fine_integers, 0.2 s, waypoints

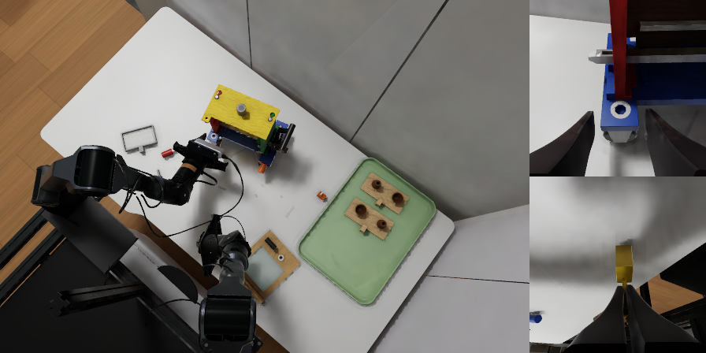R 133 -65 44, -26 43 -86, -85 -53 -1, 3. L 376 112 59, 84 25 -49, 28 -96 0, 45. Camera 204 -239 1191, 16 14 -98, 64 -77 0
13284,-6462,4425,-24552,13576,6601,334,37647,11196,5861,-25660,-3695,-14994,4504

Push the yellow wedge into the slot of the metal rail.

13171,-6529,5162,-24617,13561,6629,0,37032,10992,6249,-25670,-3705,-15021,4558
